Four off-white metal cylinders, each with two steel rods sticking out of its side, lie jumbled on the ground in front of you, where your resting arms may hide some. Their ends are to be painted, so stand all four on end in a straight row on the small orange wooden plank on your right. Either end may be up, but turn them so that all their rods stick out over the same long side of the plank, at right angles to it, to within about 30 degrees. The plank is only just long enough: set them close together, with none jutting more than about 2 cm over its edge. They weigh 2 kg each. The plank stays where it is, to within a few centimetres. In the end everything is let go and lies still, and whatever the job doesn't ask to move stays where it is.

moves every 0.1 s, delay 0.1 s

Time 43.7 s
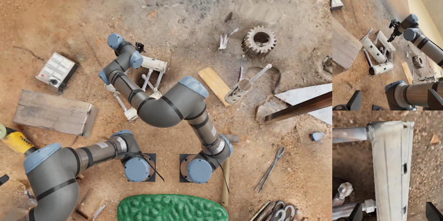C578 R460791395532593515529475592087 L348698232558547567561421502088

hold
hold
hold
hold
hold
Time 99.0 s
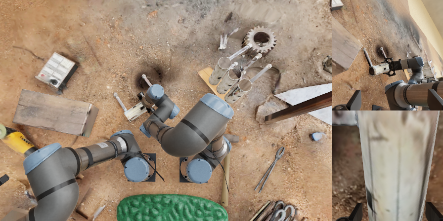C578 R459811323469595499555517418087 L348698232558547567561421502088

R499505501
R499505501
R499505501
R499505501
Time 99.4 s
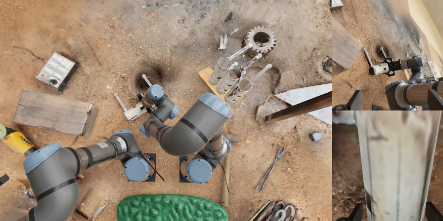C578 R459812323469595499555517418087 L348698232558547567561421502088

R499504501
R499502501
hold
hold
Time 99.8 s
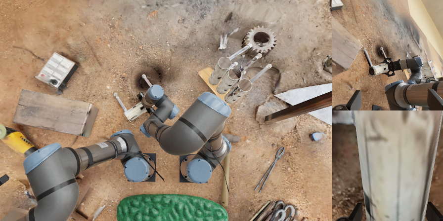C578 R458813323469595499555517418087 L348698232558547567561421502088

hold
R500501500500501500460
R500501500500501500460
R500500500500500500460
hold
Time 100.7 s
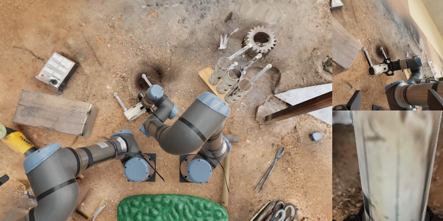C578 R458813323469595499555517418072 L348698232558547567561421502088

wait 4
R500493500
R500486500
R500472499
R500459499
R500444496498505498490
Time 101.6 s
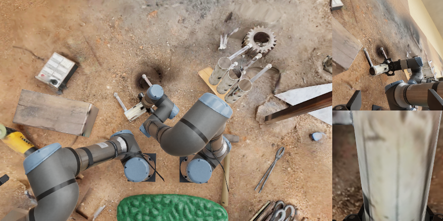C578 R459810323470595498555516418072 L348698232558547567561421502088

R501434492494510495490
R504424485491515492490
R506416479489519490490
R509412473489520488490
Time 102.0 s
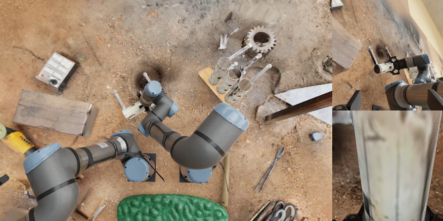C578 R459794320474597496548509413072 L348698232558547567561421502088

R507430477491516491490
R509429474492516491490
R510428471492515491490
R511422467492516491490
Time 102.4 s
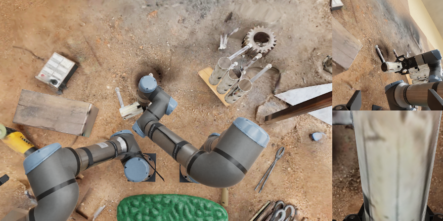C578 R462777314482598490535497406072 L348698232558547567561421502088

R511421465493515491490
R512422465494514491490
R509440473496510494490
R506459482498507496490
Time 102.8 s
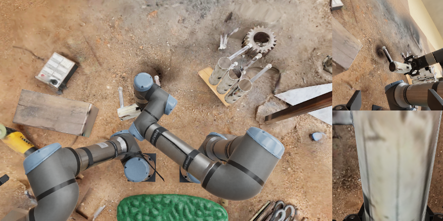C578 R464759306489598486522489403072 L348698232558547567561421502088

R503475490499504498490
R501486495
R500492498
R500494499
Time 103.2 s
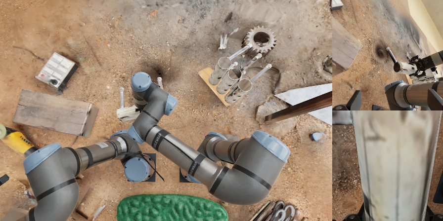C578 R465754303491598485519487403072 L348698232558547567561421502088

R499496500
R499497500
hold
hold
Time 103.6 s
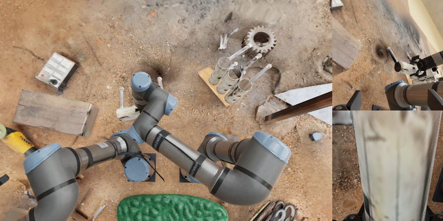C578 R465753303490598486518488402072 L348698232558547567561421502088

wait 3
R502502504500501499490
R507504514499504494490
R516507529499509488490
R528510548498515480490
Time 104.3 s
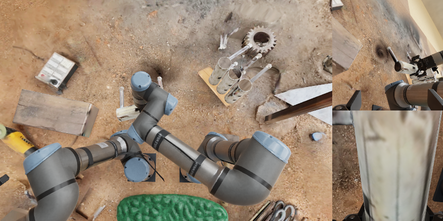C578 R465753304491599486517487402072 L348698232558547567561421502088

R541513566497521472490
R557515581496526464490
R573517593495529457490
R589519600494530452490
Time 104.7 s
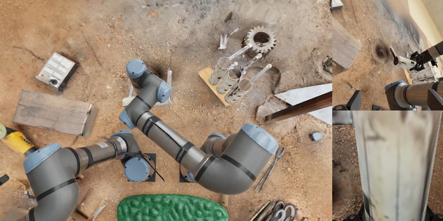C578 R474756318509598483499483401072 L348698232558547567561421502088

R574515578495523462490
R585515580494522460490
R596515580493521457490
R579512563494516466490
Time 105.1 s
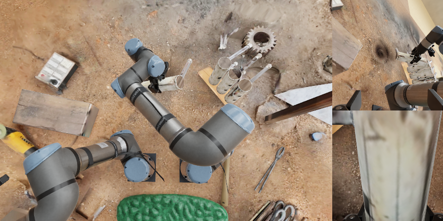C578 R495760342541587472469485406072 L348698232558547567561421502088

R593513567492516462490
R604515567490515461490
R585512553492512468490
R597515555490511466490
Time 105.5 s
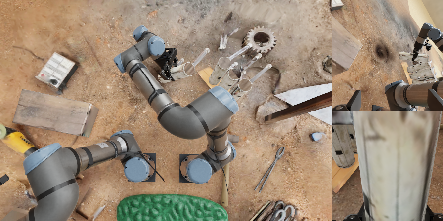C578 R518763359561569460452491413072 L348698232558547567561421502088

R602517553488509467490
R610520553487508466490
R612521549486506468490
R604521541486504472490
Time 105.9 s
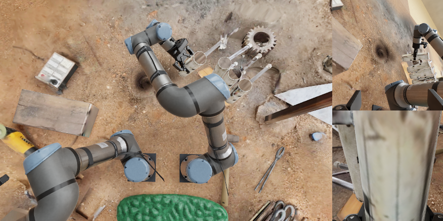C578 R542768371573547449444498417072 L348698232558547567561421502088

R588519532488503477490
R566515522490502484490
R544510513493501489490
R526506507496500494490
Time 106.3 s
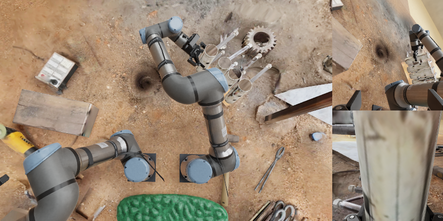C578 R561772379578529444442500419072 L348698232558547567561421502088

R514503503497500497490
R507501501
R504500500
R503499499
